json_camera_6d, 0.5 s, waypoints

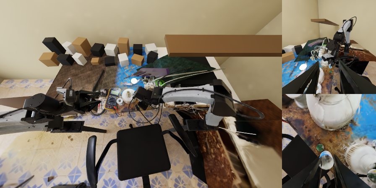R 2 75 637, -33 27 90, 55 -73 42, 28. L -215 17 408, 95 -29 14, 33 83 -46, 46. Camera 657, 1 -45 -89
{"right": {"position": [0.002, 0.075, 0.637], "rotation": [-0.768, -0.633, -0.094, 0.547, -0.726, 0.417], "gripper": 0.028}, "left": {"position": [-0.215, 0.017, 0.408], "rotation": [-0.016, -0.482, -0.876, 0.326, 0.826, -0.460], "gripper": 0.046}}

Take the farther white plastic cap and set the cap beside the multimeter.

{"right": {"position": [-0.017, 0.046, 0.577], "rotation": [-0.561, -0.821, -0.104, 0.557, -0.467, 0.686], "gripper": 0.000}, "left": {"position": [-0.215, 0.017, 0.408], "rotation": [-0.017, -0.482, -0.876, 0.326, 0.826, -0.460], "gripper": 0.046}}
